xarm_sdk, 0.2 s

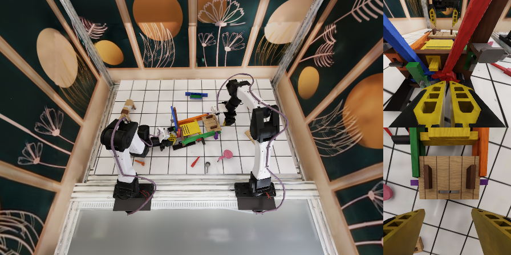R 385 -166 90, -10 35 -93, 96 29 1, 79. L 281 109 38, 29 -92 -27, -95 -30 1, 3. Camera -182 3 951, 51 1 -86, -1 -100 -1
right.set_servo_cartesian([384.6, -165.8, 89.5, 179.5, -21.0, 107.3])
right.set_gripper_position(719)
left.set_servo_cartesian([281.1, 108.8, 38.0, 178.6, -74.3, -71.1])
left.set_gripper_position(29)

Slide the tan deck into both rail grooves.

right.set_servo_cartesian([391.0, -166.0, 66.2, 178.8, -21.3, 107.6])
right.set_gripper_position(717)
left.set_servo_cartesian([281.1, 109.0, 37.9, 178.5, -74.3, -71.0])
left.set_gripper_position(24)
